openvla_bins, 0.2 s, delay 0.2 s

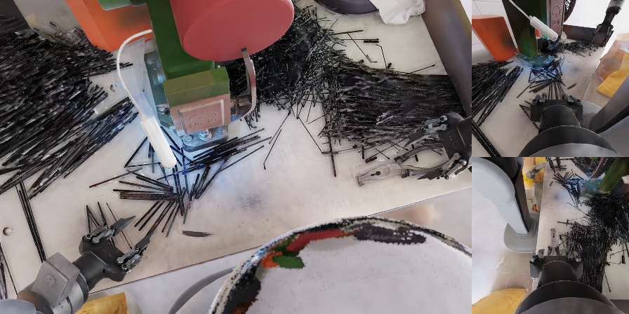R 322 8 929, -40 36 84, -30 -92 25, 61. L -167 124 914, 45 -37 81, 79 59 -16, 42. Camera 943, 0 -27 -96

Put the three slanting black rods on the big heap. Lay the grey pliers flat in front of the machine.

126 130 134 128 128 128 147 129 128 133 128 128 128 100
